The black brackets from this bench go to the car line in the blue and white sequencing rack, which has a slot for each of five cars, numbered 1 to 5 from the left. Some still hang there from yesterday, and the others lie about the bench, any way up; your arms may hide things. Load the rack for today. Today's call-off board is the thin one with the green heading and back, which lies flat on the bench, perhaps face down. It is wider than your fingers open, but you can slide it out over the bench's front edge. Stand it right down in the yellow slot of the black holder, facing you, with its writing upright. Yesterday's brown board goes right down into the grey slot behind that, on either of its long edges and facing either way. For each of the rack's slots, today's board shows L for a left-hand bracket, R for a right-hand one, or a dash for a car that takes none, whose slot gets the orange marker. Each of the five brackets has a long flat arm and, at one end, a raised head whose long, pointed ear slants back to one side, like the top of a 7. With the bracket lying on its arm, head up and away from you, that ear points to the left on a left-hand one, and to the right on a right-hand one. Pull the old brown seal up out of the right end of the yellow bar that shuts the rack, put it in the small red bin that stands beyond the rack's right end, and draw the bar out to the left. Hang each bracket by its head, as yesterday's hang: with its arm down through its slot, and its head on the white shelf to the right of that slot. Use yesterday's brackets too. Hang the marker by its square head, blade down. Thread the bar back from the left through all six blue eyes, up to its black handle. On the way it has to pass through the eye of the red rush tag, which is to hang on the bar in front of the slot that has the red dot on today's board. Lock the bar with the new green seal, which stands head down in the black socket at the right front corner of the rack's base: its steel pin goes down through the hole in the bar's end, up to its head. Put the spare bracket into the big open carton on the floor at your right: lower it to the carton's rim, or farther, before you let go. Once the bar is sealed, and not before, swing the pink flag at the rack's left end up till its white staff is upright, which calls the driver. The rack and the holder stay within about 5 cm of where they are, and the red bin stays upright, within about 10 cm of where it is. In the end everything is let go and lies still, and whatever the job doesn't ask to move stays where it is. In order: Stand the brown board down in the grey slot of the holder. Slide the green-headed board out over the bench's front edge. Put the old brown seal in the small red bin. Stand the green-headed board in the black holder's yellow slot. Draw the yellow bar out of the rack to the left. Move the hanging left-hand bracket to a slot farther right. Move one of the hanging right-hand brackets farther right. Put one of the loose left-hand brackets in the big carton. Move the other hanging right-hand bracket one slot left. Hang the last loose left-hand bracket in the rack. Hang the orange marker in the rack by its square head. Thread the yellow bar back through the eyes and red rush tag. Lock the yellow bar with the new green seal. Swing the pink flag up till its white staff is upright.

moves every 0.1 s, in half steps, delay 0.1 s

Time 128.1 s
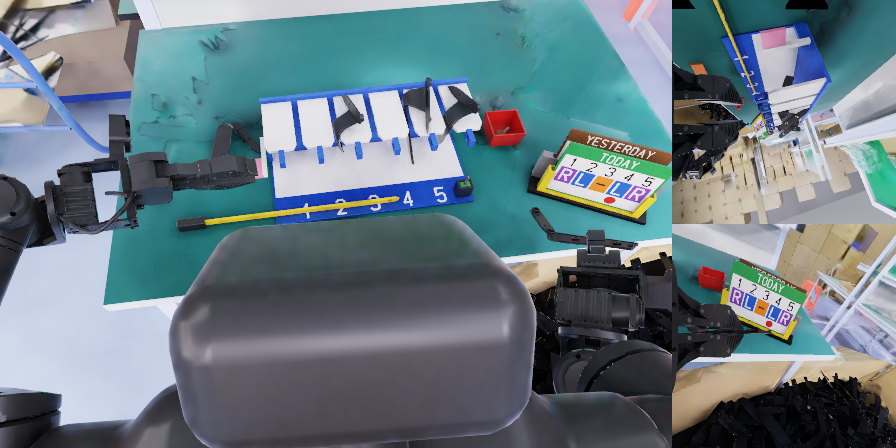C560 R617676339548557567512572431005e589642214 L470651361592526529533408479024e390634267

R573510403487550511496e488506499
R552510412491544513496e490504499
R539506421493538511496e492502499
R524506436495530510496e494502498
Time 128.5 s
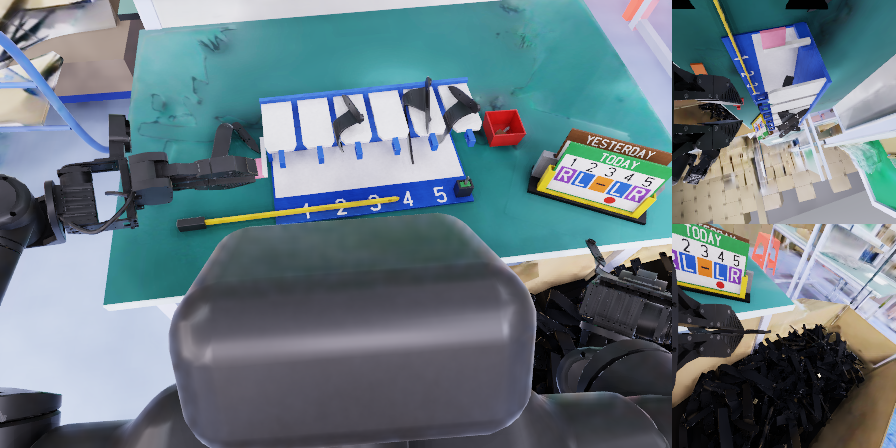C560 R631678319562567541480564426005e586643213 L470651361592526529533408479024e390634267

R515506455497522508496e494502498
R510502475498512504496e496502500
R505500490e500500500
R502500496
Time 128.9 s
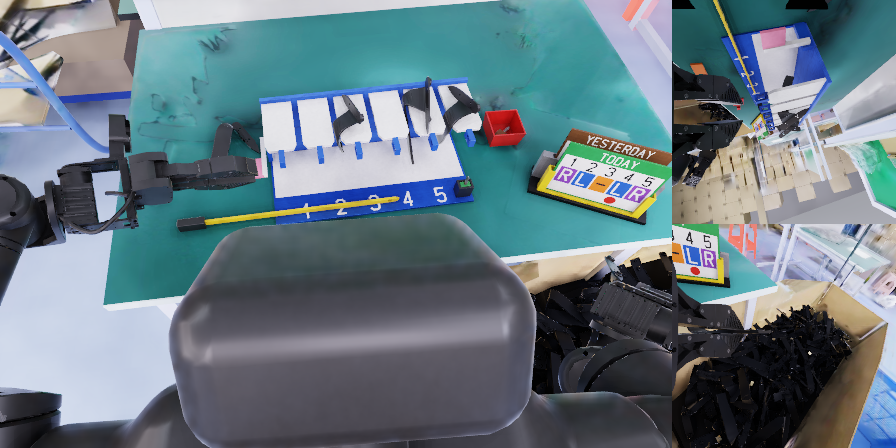C560 R634679311564570531467561428005e585643213 L470651361592526529533408479024e390634267

hold
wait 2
R504528496
R508554493
R505574488e514492497
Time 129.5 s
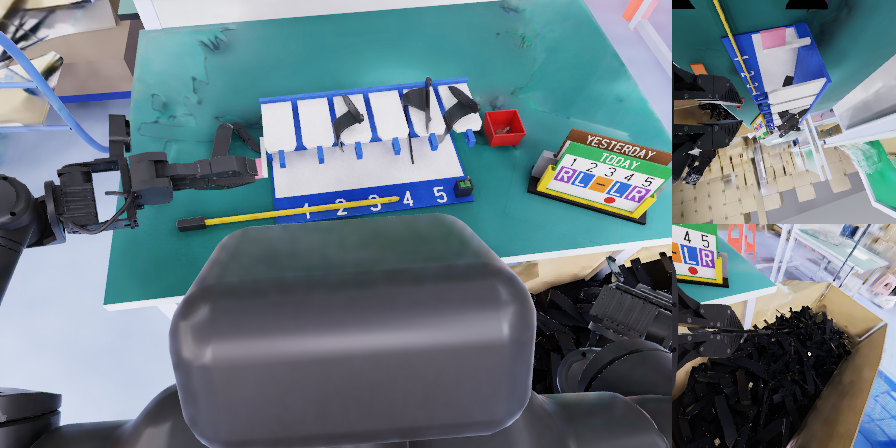C560 R635682311564570532468562429005e585643213 L470651361592526529533408479024e390634267

R505576490e526492502
R506564494
R505564492
R507570491e515500509
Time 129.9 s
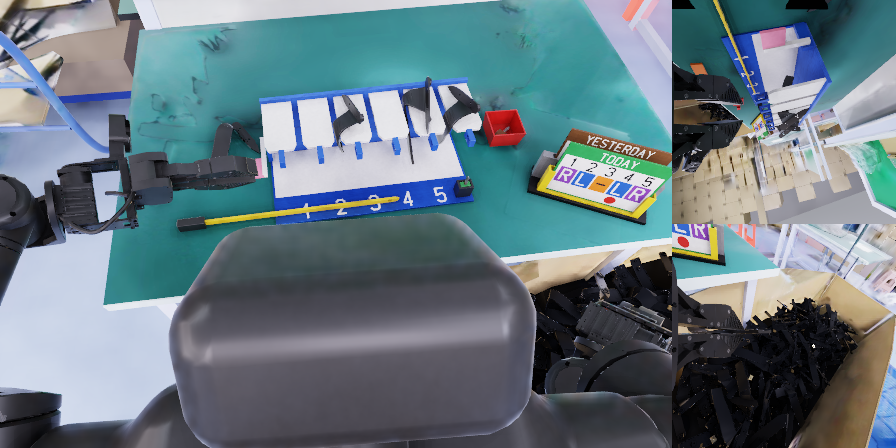C560 R636695310564570532468562428005e587642213 L470651361592526529533408479024e390634267

R503564492e521498513
R506562496
R508568495
R505564492
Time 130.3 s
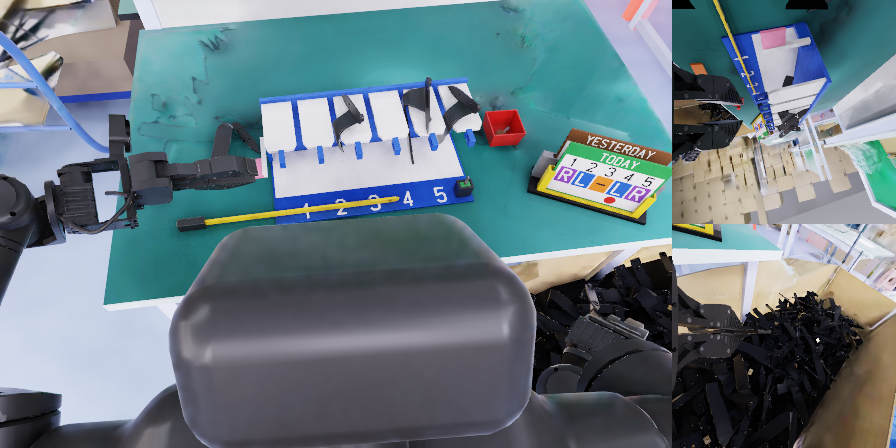C560 R638708309564570532468562428005e589643215 L470651361592526529533408479024e390634267

R504556494e509506515
R504552496e515504517
R506544498
R504536498
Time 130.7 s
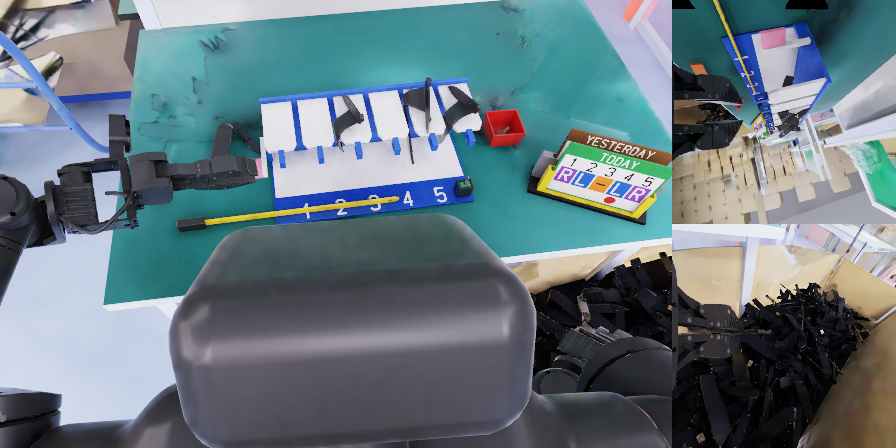C560 R639720307564570531467562428005e589644217 L470651361592526529533408479024e390634267

R502526498
R500522498
R500520498e515500511
R500518498e517498511
